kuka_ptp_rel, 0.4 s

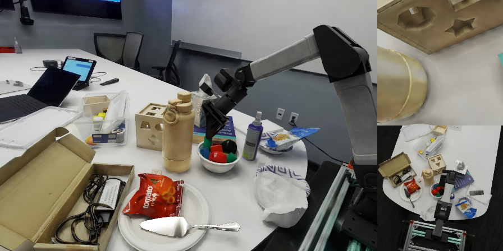R joints -4 121 89 -33 -32 -9, 455 56 86, 39 51 -77, 31 -86 -41, 25. Camera 74 569 429, 62 -65 -44, -70 -71 7

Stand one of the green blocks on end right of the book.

PTP_REL {A1 0.23, A2 -0.96, A3 5.81, A4 -6.58, A5 0.08, A6 0.21}
GRIP(16.1)
